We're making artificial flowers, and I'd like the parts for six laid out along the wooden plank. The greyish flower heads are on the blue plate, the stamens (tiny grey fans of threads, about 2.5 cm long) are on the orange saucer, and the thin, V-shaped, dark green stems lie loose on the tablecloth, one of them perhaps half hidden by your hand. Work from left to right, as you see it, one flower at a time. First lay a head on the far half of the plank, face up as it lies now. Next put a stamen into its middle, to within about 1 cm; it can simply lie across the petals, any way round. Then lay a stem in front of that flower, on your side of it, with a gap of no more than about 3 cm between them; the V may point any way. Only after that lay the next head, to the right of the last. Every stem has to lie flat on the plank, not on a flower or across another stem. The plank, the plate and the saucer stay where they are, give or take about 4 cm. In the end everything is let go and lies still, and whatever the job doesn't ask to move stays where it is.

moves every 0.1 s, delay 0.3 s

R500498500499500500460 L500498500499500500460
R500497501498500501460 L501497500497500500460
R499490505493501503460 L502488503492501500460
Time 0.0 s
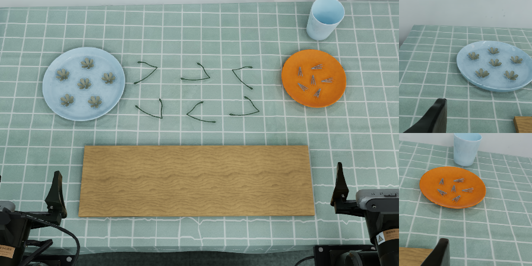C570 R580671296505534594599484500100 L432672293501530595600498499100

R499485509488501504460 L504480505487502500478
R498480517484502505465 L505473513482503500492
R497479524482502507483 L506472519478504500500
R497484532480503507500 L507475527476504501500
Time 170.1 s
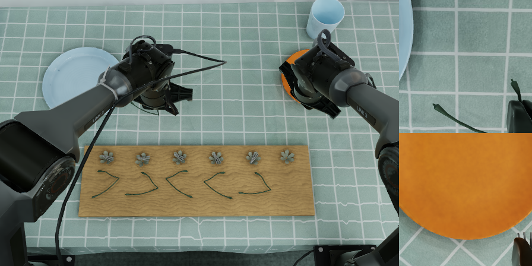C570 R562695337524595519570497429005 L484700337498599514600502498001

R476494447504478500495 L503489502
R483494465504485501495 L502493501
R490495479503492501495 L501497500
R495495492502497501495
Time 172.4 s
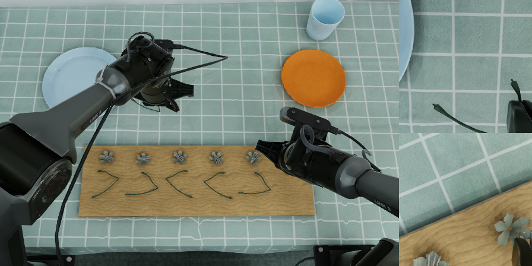C570 R551699308513594531593499463005 L485696337499599515600501498001

R501505501
R501505500
R501504500
R501504500
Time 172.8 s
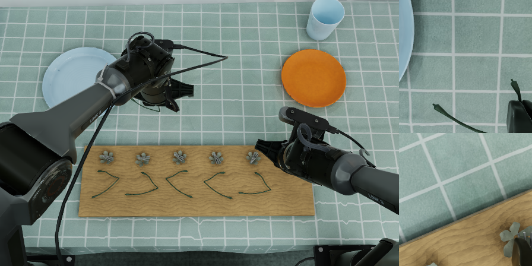C570 R551701310513594531593500463005 L485696337499599515600501498001

R501503500
R500502500
hold
R500500500500500500514
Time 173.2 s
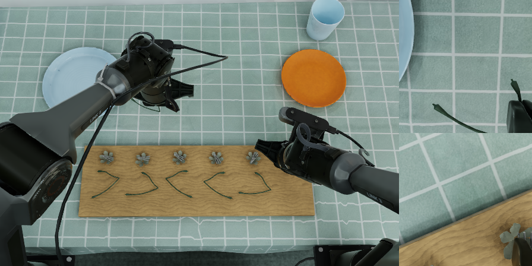C570 R552701310513594530593499462005 L485696337499599515600501498001

R500499500501500500510
R500495499500500500506 L503500498500502500500
R499490497 L507500495499504500500
R507483497499499501500 L521500483499512500500
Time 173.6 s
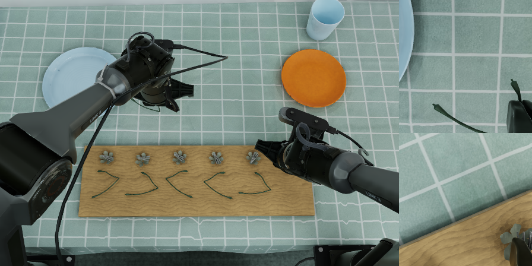C570 R552702310513594530593499462011 L485696337499599515600501498001

R515477498497498501500 L534500473498519500500
R536474502494494502535 L549501461498527501500
R552473506491491503535 L557501454498532501500
R563475509489488504521 L560501451498534501500
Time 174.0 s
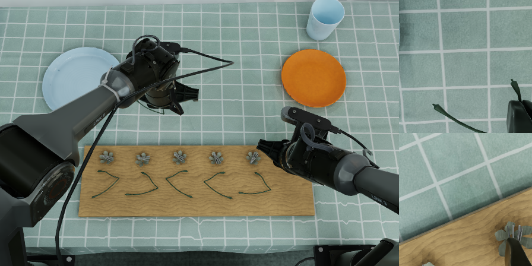C570 R553699309513595530593500463015 L489696335501599515599501490001

R567478511489486504500 L560504450498535501500
R562481510490486505500 L560505450499535501500
R556483510491487505500 L560505450499535501500
R536489506493490504500 L559505450500535501500
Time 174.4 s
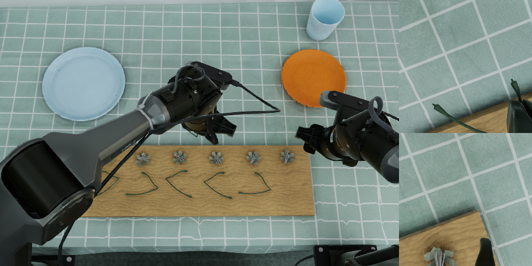C570 R572692312509597521595498469049 L509695321506599513589500455001

R520493504496494503500 L559504450500535501500
R506496502498497503500 L558510452500534501500
R500496502 L557515453500533501500
R498496501 L546522463500526501500
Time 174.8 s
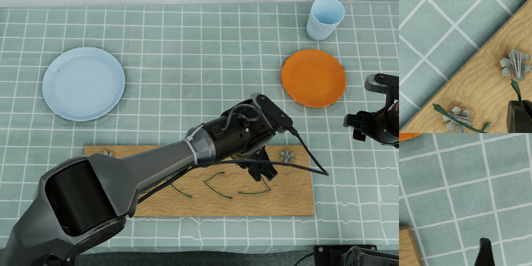C570 R589688316505599513598498479049 L528695307511599510568500426001

R497497502 L535526471500520501500
R497497502 L519526485500511501500
R497497502 L509524494500506501500
R498497501 L503519500
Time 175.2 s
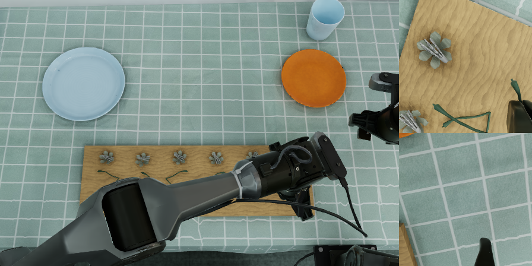C570 R591688316503599511598499481049 L551698290515599506533500406001

R499498501 L502515502
L502510503
L502507504
L501507503
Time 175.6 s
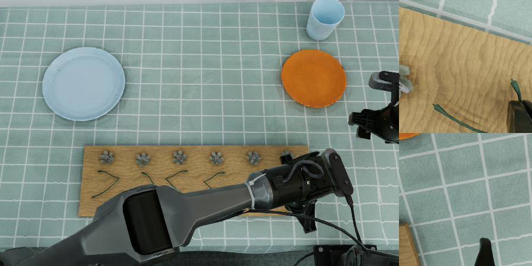C570 R591687316502599511598500482049 L553705287514599504525500403001

L501506503
L501507503
L501506503
L501505502
L500502501
